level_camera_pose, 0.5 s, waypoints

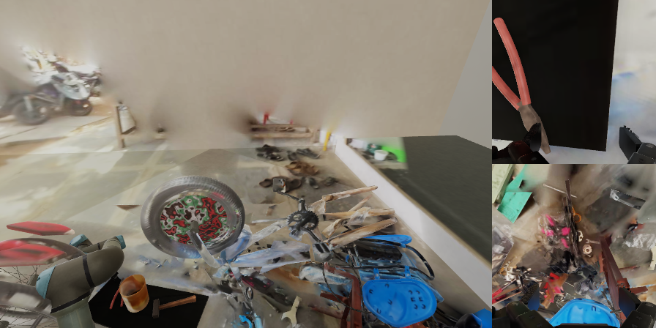R 426 769 298, 24 89 38, -83 -1 55, 88. L -746 1180 876, 32 95 -2, -91 31 28, 85. Camera 1201, 0 46 89, 100 0 0
R607692324524589538417499555088 L313795469532595498409531528085

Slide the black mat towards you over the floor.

L314796469532595498409531528086
